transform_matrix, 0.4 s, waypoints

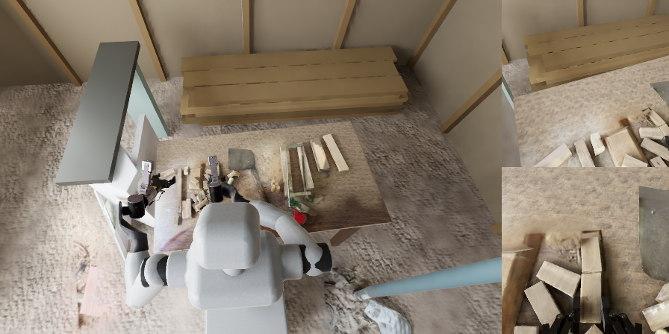R 530 99 20, 70 5 -71, 6 -100 -1, 22. L 466 327 168, 79 -23 -57, -28 -96 0, 71. Camera -127 -40 1279, 49 -3 -87, -8 -100 -1
right matrix: 0.708 0.064 0.703 0.530 0.039 -0.998 0.051 0.099 0.705 -0.009 -0.709 0.020; gripper: 0.022
left matrix: 0.548 -0.285 0.787 0.466 -0.165 -0.959 -0.232 0.327 0.820 -0.003 -0.572 0.168; gripper: 0.071

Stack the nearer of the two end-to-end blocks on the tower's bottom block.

right matrix: 0.708 0.066 0.703 0.530 0.043 -0.998 0.050 0.097 0.705 -0.005 -0.709 0.030; gripper: 0.017
